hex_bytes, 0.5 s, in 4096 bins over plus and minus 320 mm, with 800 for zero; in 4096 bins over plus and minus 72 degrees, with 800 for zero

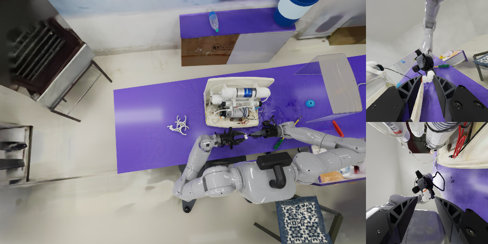R 444 1080 155, -99 0 -13, 0 100 0, 40. L 398 1079 150, 99 1 14, 12 50 -86, 33. Camera 1381, 0 98 22, 100 0 0

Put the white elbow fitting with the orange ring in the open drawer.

7FC80E8CC8008008009EE801804801800800800A9C
